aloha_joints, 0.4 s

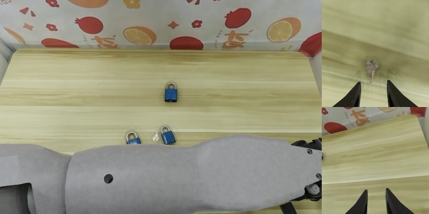R joints 38 -13 -23 124 -32 -38 16, 380 -371 130, 83 20 -52, 4 -95 -30, 23. L joints 38 0 -86 -85 -52 13 88, 312 -256 24, 1 0 -100, -32 95 0, 33. Camera 242 -56 561, 44 2 -90, 3 -100 -1
[0.671, 0.005, -1.509, -1.477, -0.909, 0.222, 1.534, 0.36, 0.660, -0.231, -0.404, 2.163, -0.563, -0.659, 0.276, 0.26]

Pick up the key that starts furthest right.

[0.697, 0.006, -1.540, -1.472, -0.875, 0.243, 1.508, 0.35, 0.660, -0.231, -0.404, 2.163, -0.563, -0.659, 0.276, 0.26]
